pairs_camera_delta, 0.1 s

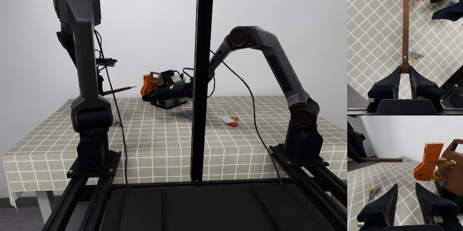R -108 -82 953, -82 9 57, 52 -31 80, 40. L -293 -86 871, 25 80 55, 75 19 -63, 19. Camera 375, 0 -93 -37

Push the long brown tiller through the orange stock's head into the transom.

R: position x=-1 y=+1 z=+0 rotation rx=+0.1 ry=+0.1 rz=-0.5 grip=+1 | L: position x=+9 y=-15 z=-23 rotation rx=+1.6 ry=+0.5 rz=+1.4 grip=-19
